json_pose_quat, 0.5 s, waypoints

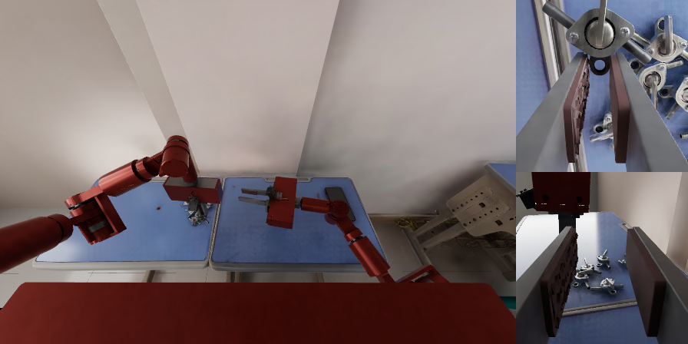R 447 46 148, 21 97 -7, 98 -21 0, 26. L 431 199 57, -6 0 -100, 8 100 0, 11. Base. Head 0 48. Camera 111 -2 637, 67 0 -74, 0 -100 0
{"right": {"position": [0.447, 0.046, 0.148], "rotation": [0.428, -0.570, -0.458, -0.531], "gripper": 0.026}, "left": {"position": [0.431, 0.199, 0.057], "rotation": [0.031, -0.043, -0.999, -0.001], "gripper": 0.011}, "base": [0.000, 0.000, 0.000], "head": [0.000, 0.836]}

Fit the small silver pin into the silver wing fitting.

{"right": {"position": [0.448, 0.046, 0.148], "rotation": [0.428, -0.570, -0.459, -0.531]}, "left": {"position": [0.364, 0.259, 0.026], "rotation": [0.048, -0.133, -0.990, -0.008], "gripper": 0.000}, "base": [0.000, 0.000, 0.001], "head": [0.000, 0.835]}
